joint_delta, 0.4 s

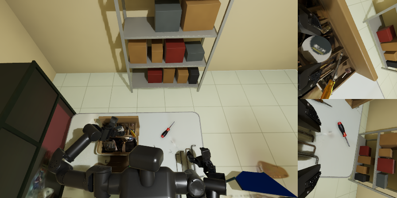R joints 57 -8 -47 -161 -29 48 30, 267 -335 189, 79 20 -58, 25 -97 1, 82. L joints -35 71 -37 -120 90 57 21, 451 245 137, 49 -28 -83, -49 -87 0, 68. Camera -112 -24 1392, 57 2 -82, 0 -100 -2

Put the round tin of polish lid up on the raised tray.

R511490517505472471473500 L476502510508539528499489
